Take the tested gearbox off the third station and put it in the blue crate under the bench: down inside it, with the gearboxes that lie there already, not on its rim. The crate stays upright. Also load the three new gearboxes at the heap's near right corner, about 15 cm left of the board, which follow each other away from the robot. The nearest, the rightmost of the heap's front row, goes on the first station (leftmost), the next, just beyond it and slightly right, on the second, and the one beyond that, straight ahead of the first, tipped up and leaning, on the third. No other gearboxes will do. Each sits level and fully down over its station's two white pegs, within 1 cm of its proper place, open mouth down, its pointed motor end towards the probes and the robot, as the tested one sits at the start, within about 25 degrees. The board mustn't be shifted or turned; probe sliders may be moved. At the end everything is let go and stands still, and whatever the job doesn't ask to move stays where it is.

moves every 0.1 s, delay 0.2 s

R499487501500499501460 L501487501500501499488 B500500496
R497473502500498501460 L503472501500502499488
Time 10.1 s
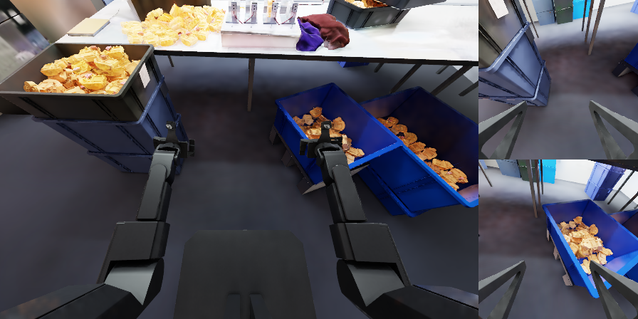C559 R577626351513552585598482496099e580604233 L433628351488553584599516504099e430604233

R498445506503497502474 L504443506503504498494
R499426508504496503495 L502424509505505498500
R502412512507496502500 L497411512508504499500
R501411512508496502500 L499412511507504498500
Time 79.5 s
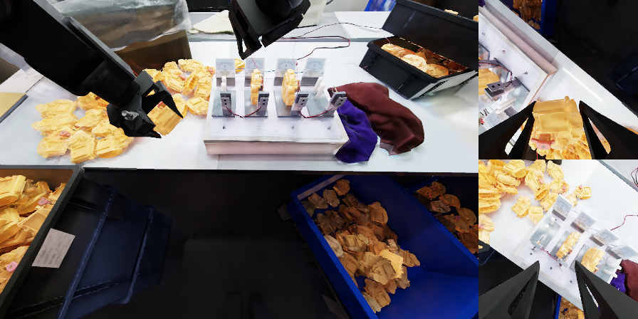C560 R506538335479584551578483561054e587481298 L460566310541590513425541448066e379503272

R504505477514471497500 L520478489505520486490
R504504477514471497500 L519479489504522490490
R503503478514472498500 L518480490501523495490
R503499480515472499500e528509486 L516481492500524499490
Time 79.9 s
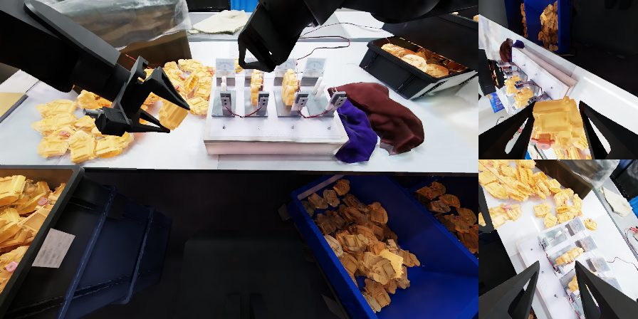C560 R503537327456571554543464583054e598483293 L468557306563577505427562472066e375507267

R503499480515472498500e526510487 L517480496499525501490e517493526
R502500481514473500500 L513481500499524503490e519490527
R500501481514472500500 L514482501498523503490
R501501483514473499500 L513481501499522504490
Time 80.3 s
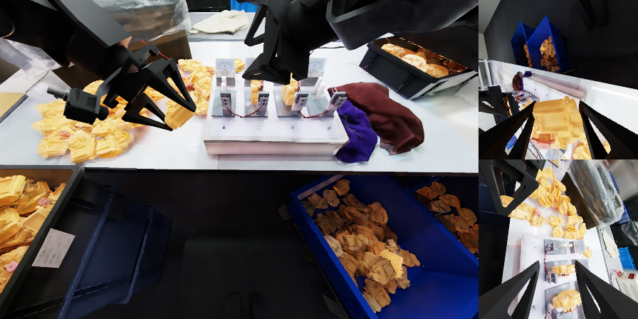C560 R501536319434560546503441581054e606485288 L473551300562576478422563498066e379505273

R503501487514474499500 L512484501499523505490
R503498490515475499500 L511485500498523505490
R503498494511482499500e508509497 L510487502499517504490
R502497496508487500500e507509498 L509490503500512503490
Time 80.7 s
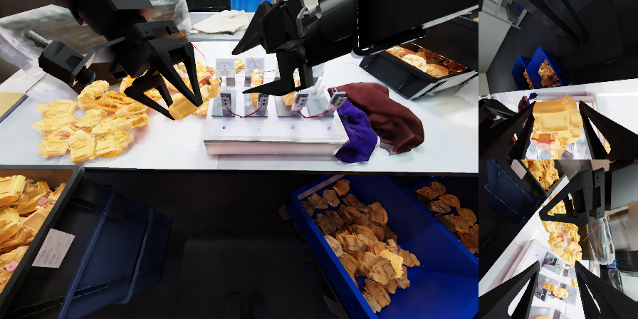C560 R498536309418553524469425558054e610486286 L477544297546577456423560523066e387500282

R501494500504494503500 L504494503500506502490e512483506
R504499503 L503497504e508486502
R504498503 L500498504
R504498502 L501499503
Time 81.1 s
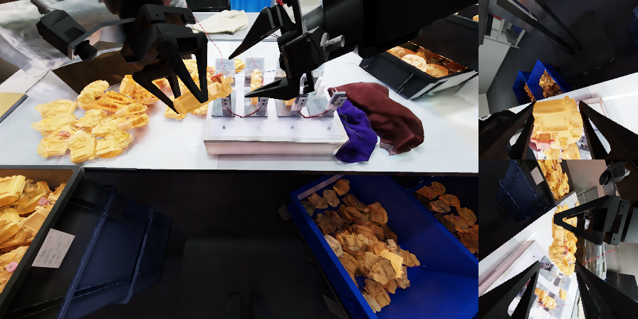C560 R498536307416552515458420543054e611487285 L480541297537577447426558533066e393495287

R504498502 L501499503
R504498502 L501499503
R503500501 L502499502
L501499501
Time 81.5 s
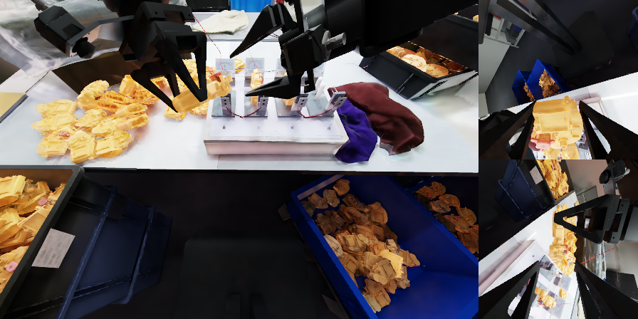C560 R499535307416551516459420544054e611487285 L480541297537577447425558533066e394494287

hold
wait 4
R494503500500500499500
R489506501
R479512502500500498500
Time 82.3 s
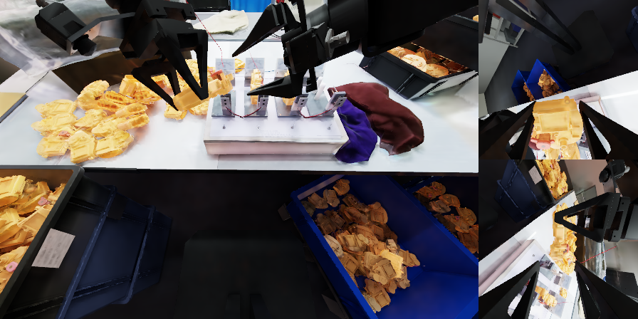C560 R499536308416551516460420544054e611488285 L480541297536577448425557534066e394494287

R471517502
R473516500
R481514501
R490509503
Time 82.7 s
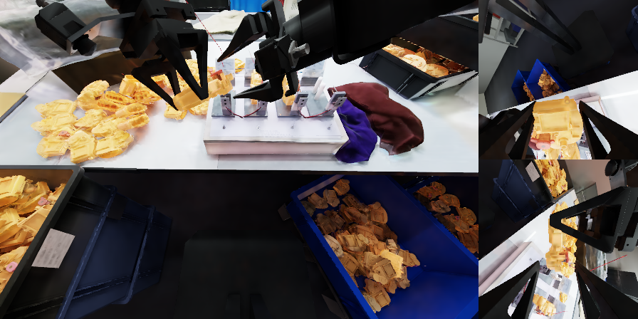C560 R492538309416552517460420545054e606489290 L480541297536577448425557534066e394494287

R495507501
R497505500
R497505500
R497505499
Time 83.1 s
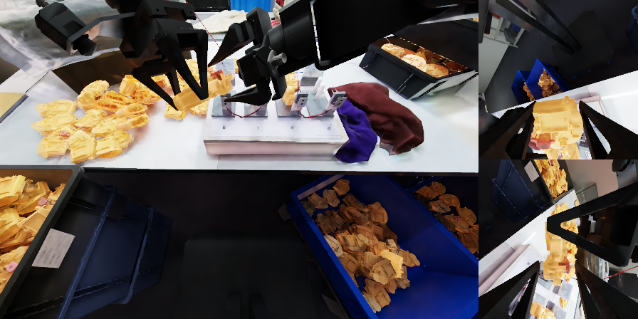C560 R489540310416551516460420545054e602490293 L480541297536577448425557534066e394494287

R497505499
R498504499
R499502500
hold
R499501500500500499460
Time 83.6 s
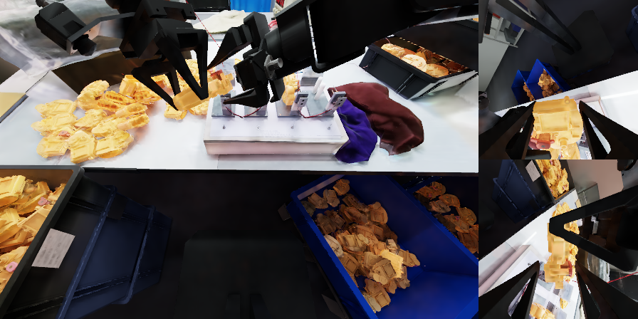C560 R489541309416552516459421545054e602490294 L480541297536577448425557534066e394494287

R499500500500500500460
R500499500500500500474
R501501499500500499482
R501501499500500500482
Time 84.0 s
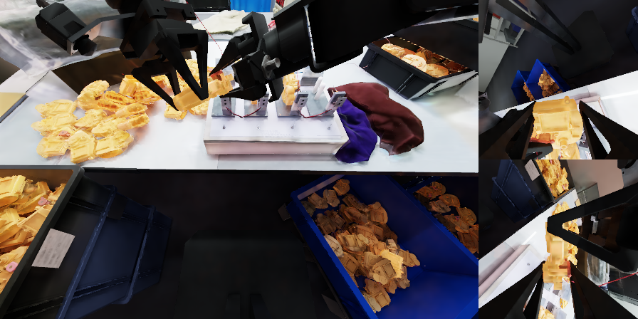C560 R488541310416552517459420545034e601490294 L480541297536577448425557534066e394494287

R501501499500500500482
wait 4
L500500500500500500522
L500500500500500500522
L500500500501500500518
hold
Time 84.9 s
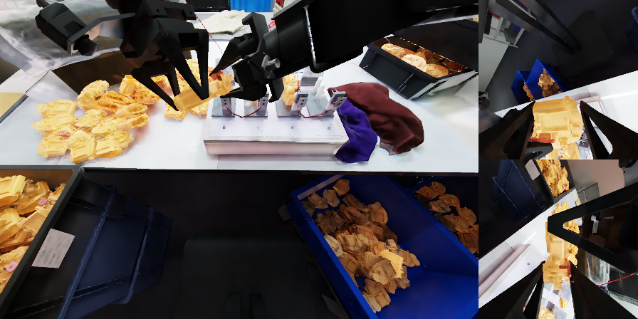C560 R489541310417553517459421545034e601490294 L480541297536577448425557534076e394494287

hold
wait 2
L498496503
L495491506
L490483512500498500500
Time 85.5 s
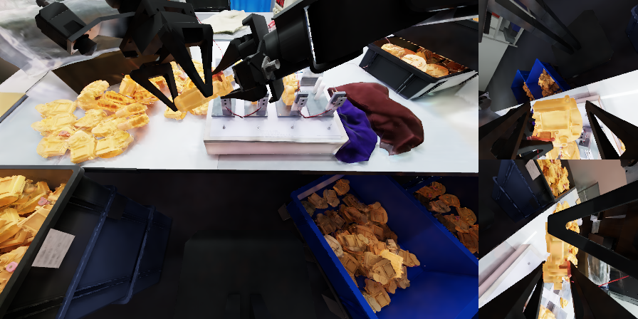C560 R489542310417553517459421545034e601490294 L480541298536578448425557534086e394493287

L485479516501496500500e496478486
R499499503496506500490 L478481516504491499500e487478475
R498499506492513500490 L470486512504486499500
R497499509488520500490 L469497504504485498500
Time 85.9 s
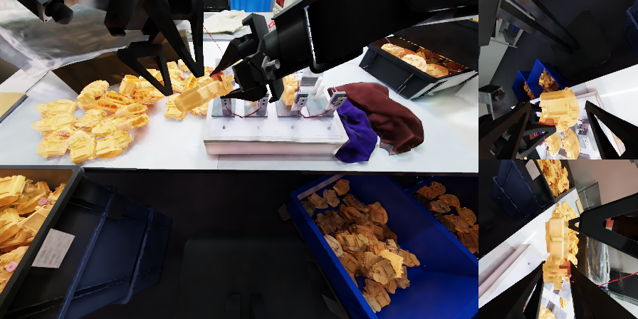C560 R489541310417553518460421547034e601490294 L477534301536579451425556535086e393489283

R494499509485525500490 L471503497505485498500
R491497505485525501490 L472504491505486498500e474501461
R489497503484524502490e483513514 L472504489505487498500e476501460
R490498503484524501490e481515515 L471504491505486499500
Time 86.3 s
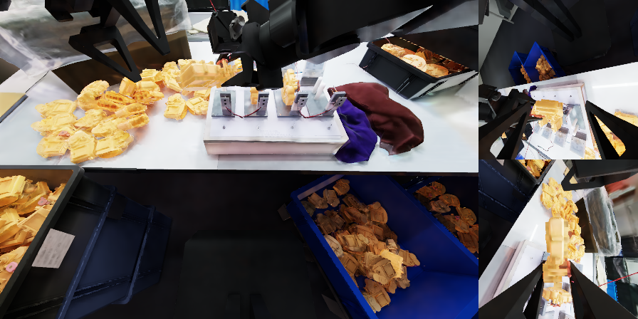C560 R490541318428558537483432572034e599490295 L465531305548581467420556523086e383488271

R490498505483525502490 L473506491505486499500
R489496505484525502490 L473506490505487499500
R489496507484526502490 L474505490505487498500
R488497509484526502490 L478504492504489498500
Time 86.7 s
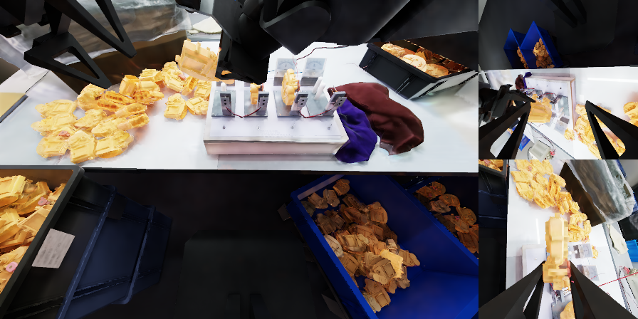C560 R489540323446568550519452586034e591494300 L454532304555582486418557511086e374490256

R489496513484527501490 L484504492503492499500
R490495515484528501490 L493502495502496500500
R490494516485529502490e465497508 L498502496
R490493517484529502490 L501501497
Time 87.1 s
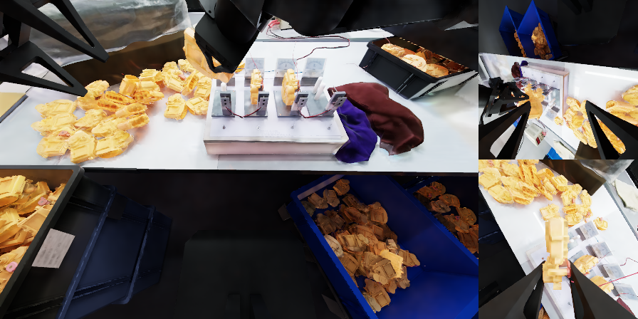C560 R488540327467580550554473579034e579494305 L446533302558582499418558502086e369494245

R489493517484529502490 L501501497
R490491519485530502490 L501501497
R490489518485530502490e465478496 L500502497
R491489519485530502490e465476493 L500501498
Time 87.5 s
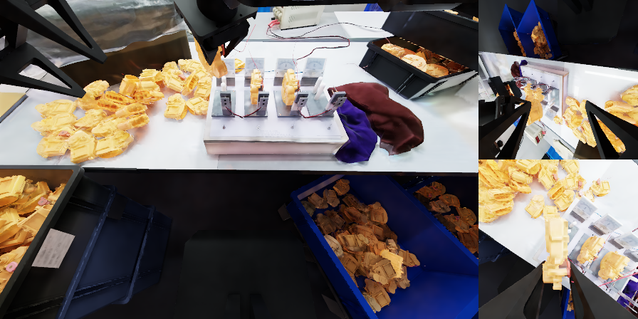C560 R487541332486591538584491553034e566492308 L446533302558582500418558501086e368495244

R494487523488531500490
R499508523488526500490
R502525523490520500490
R506533514493512499490e492514505
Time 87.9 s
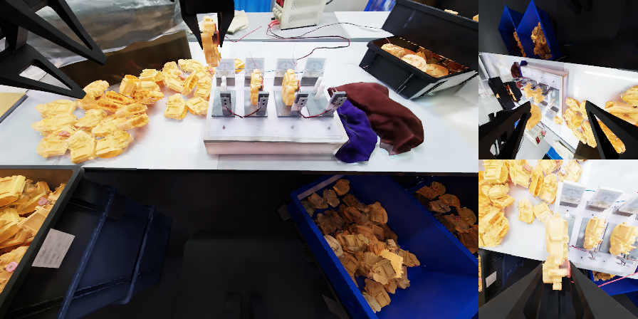C560 R485538338496598521599501515034e554486307 L446533301558582499418558502086e368495244

R506536507497504499490e498515505
R503521502
R502513498
R502508498
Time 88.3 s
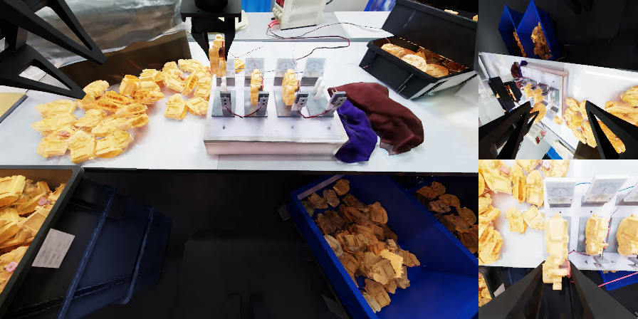C560 R487548344499599516600501501034e551490308 L446533301558582500418558502086e368495244

R502505498
R502504498
R502504499
R502503499
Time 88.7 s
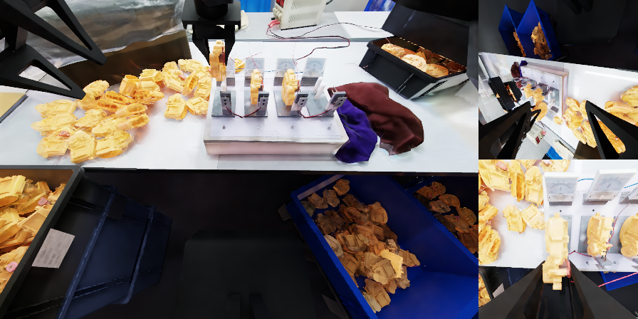C560 R487550343499599515600501501034e551492308 L446533301558582500418558502086e368495244

R502503499
R502502500
hold
hold
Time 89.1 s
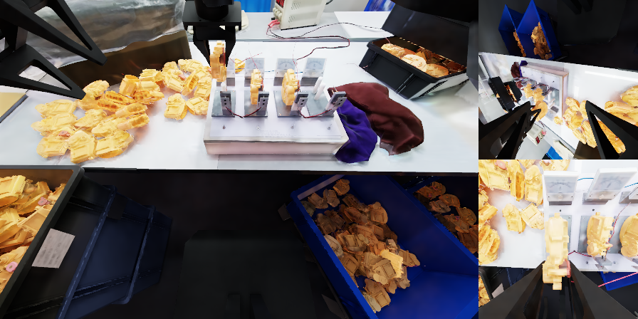C560 R487550343499599515600501502034e551492308 L446533301558582500418558502086e368495244

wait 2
R501507501
R502513503
R502516502
R501515502
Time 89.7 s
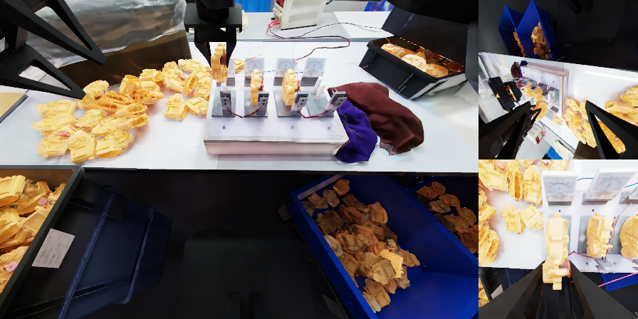C560 R487552344499599515600501501034e551493309 L446533301558582500418558502086e368495244

R500513503e498503501
R500514502501500499490e496503501
R501512504503501498490
R498514503
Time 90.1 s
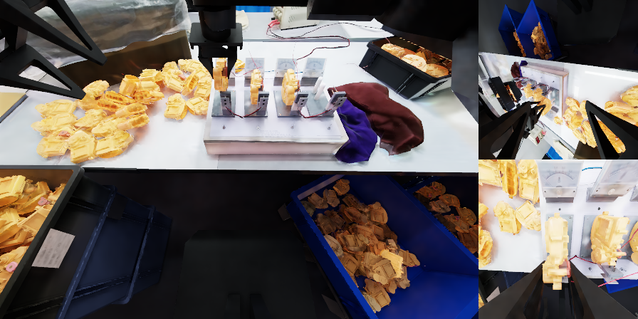C560 R488558344499599514600501502034e552497310 L446533301558582500418558502086e368495244

R497517500501501499490
R497517501502501498490
R497517501
R498517500502500498490
